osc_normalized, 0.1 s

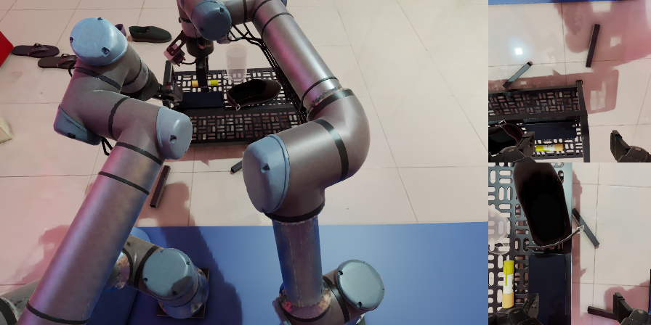R 537 196 363, 0 -1 -100, -99 -12 0, 87. L 376 291 435, 48 0 -88, -2 100 -1, 87. Camera -177 37 985, 56 3 -83, 5 -100 0

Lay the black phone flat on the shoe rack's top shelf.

[-0.012, -0.008, 0.008, 0.000, 0.000, 0.000, -1.00, 0.000, 0.000, 0.000, 0.000, 0.000, 0.000, -1.00]
